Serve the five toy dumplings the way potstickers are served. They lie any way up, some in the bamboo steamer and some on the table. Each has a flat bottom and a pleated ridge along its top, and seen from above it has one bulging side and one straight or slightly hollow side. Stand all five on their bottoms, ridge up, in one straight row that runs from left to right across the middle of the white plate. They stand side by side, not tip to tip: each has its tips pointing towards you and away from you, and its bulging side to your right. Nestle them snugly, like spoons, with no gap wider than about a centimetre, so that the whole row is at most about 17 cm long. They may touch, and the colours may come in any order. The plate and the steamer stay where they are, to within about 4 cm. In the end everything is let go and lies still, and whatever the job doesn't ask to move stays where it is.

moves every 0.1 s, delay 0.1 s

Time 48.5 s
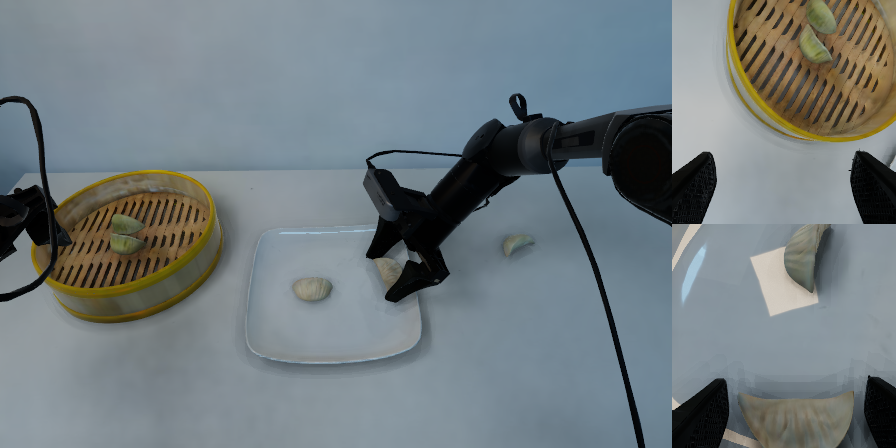C544 R516623347442580485475500597075 L420579326493582557580470553074

R500505498
R500505498
R500504499499500500492
R500502499499500500492
R500500500500500500485
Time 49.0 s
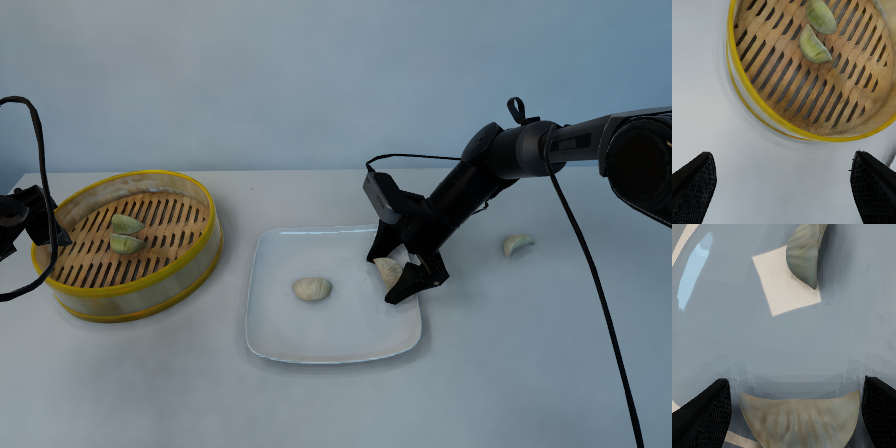C544 R516624346442580484475501597072 L420579326493582557580470553074

R500500500500500500485
R500499500500500500485
R500499500500500500485
R500499500500500500485
R500500500500500500492
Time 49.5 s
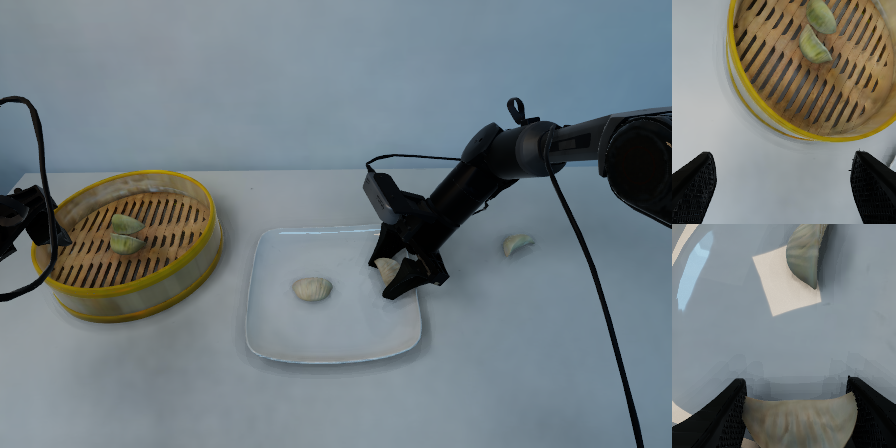C544 R516624346442580484475501597054 L420579326493582557580470553074

R500500500500500500492
R500500500500500500492
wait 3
R502494497498500499506
R504489495496501497500
R503489491494502490500
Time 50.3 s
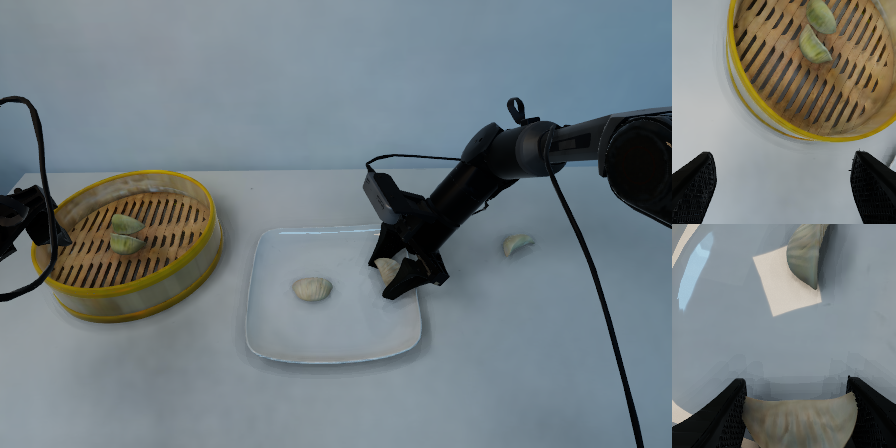C544 R516624346442580483475502597054 L420579326493582557580470553074

R503490489494502482500
R501494488495503477500
R501498488496504475500
R502501491498505475500
R503502494500506475500
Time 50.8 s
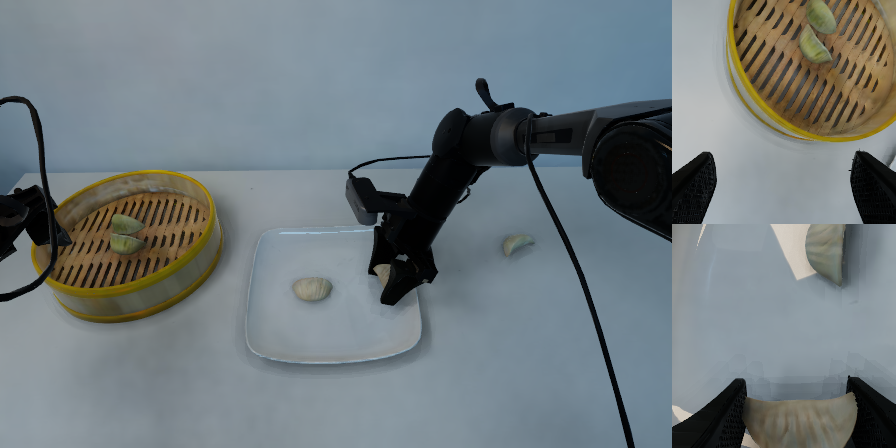C544 R516623341462590478481516597054 L420579326493582557580470553074

R503500498503508476500
R503499501506509476500
R502497505508510477500
R501495507511510478500
R500494509512510481500
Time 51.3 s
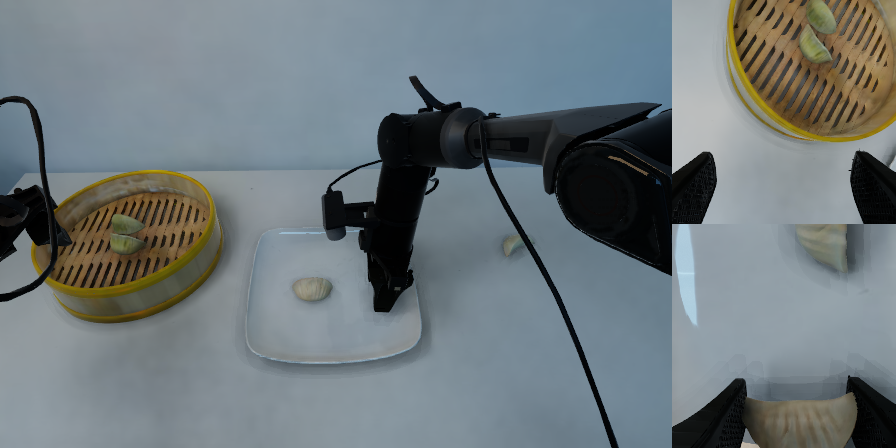C544 R516623340491598485496514599054 L420579326493582557580470553074

R498494510513510483500
R495494512514508487500
R492496512513506491500
R494498510509504494500
R498503508506502497500
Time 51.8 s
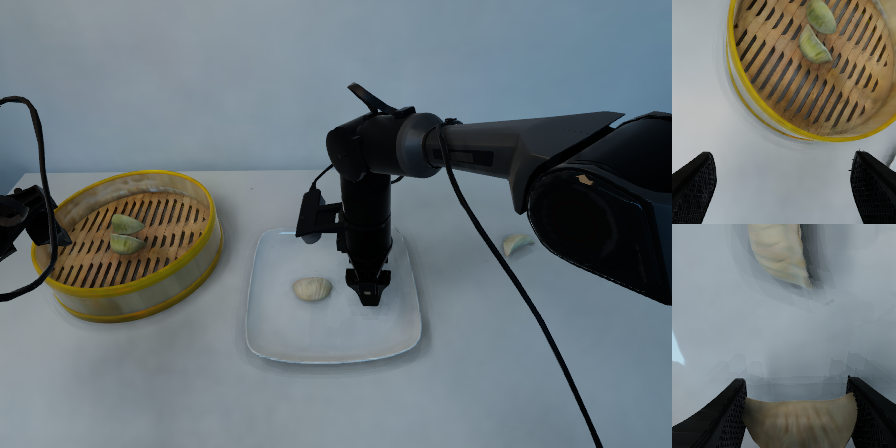C544 R514622342508600499507500600054 L420579326493582557580470553074

R501506506503501498500
R502509504
R503510504
R503509504
R503509504
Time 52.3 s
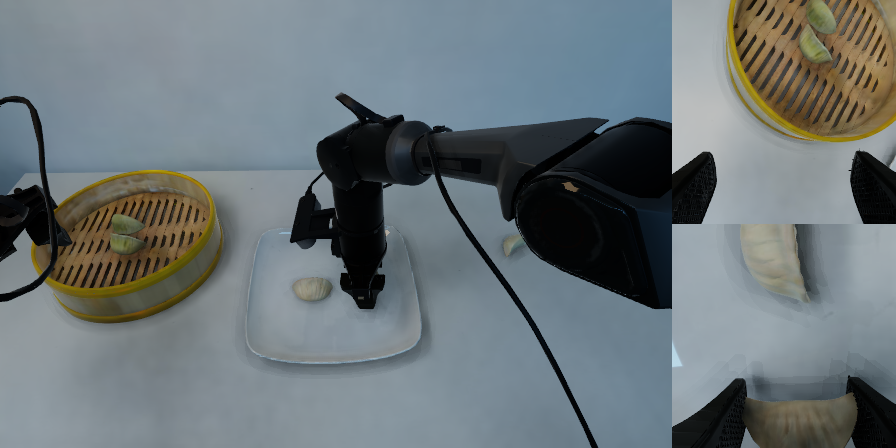C544 R512624343510599502509497600054 L420579326493582557580470553074

R503507504
R503506504
R504504504
R503503504
R503503504
